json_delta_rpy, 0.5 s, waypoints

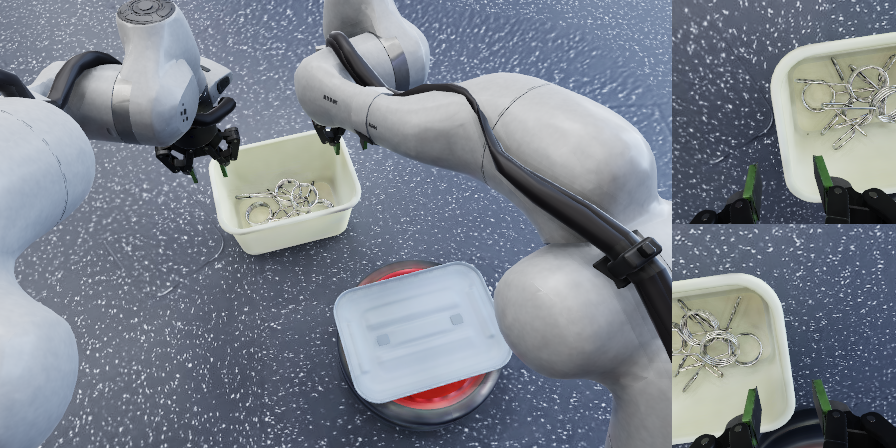R 633 12 210, -1 0 -100, 30 -95 0, 48. L 557 265 214, -1 0 -100, 30 -96 -1, 49. Camera 53 14 957, 48 2 -88, 4 -100 0

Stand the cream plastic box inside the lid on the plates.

{"right": {"position": {"x": 0.7, "y": 1.4, "z": -68.8}, "rotation": {"roll": -0.1, "pitch": -0.1, "yaw": -0.1}}, "left": {"position": {"x": -1.6, "y": 0.8, "z": -69.0}}}
